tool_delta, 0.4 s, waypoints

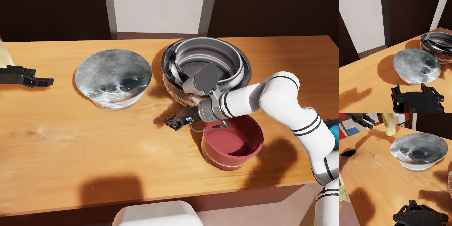R 34 556 401, -60 75 28, 54 12 83, 4. L -319 460 464, 37 64 67, 87 0 -49, 62. Camera 686, 5 79 61, 100 -6 0

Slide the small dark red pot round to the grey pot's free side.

R455538428521488456499 L501500500500500500500
